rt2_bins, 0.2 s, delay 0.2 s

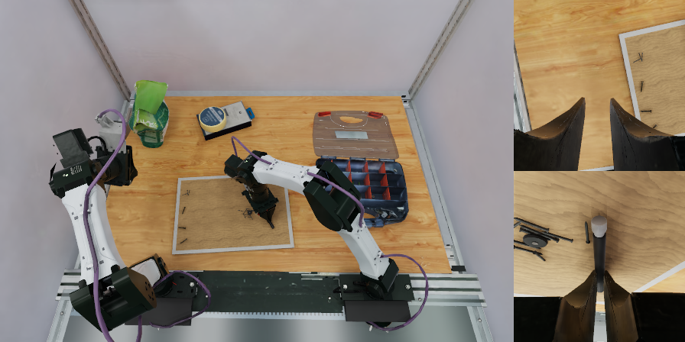R 210 0 21, -9 -10 -99, 48 -87 5, 9. L 259 377 236, 69 -12 -72, -16 -99 1, 22. Camera -155 14 969, 49 2 -87, 1 -100 -2

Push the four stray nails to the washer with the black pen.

0 142 124 151 135 121 133 241 128 128 128 128 128 128 191
